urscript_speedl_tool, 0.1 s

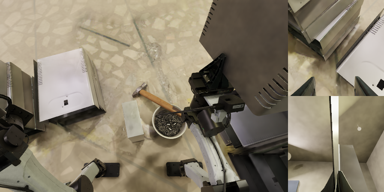R 177 264 202, 0 -96 27, 99 4 15, 3. L -454 455 119, -68 63 39, 50 1 87, 45. Camera 881, -1 92 40, 100 1 0

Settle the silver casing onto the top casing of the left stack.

speedl(in_tool([-0.039, -0.131, 0.000, 0.48, -0.03, -0.24]), a=5) # right
rq_move(255) # right
speedl(in_tool([0.000, 0.000, 0.000, 0.00, 0.00, 0.00]), a=5) # left
rq_move(139) # left
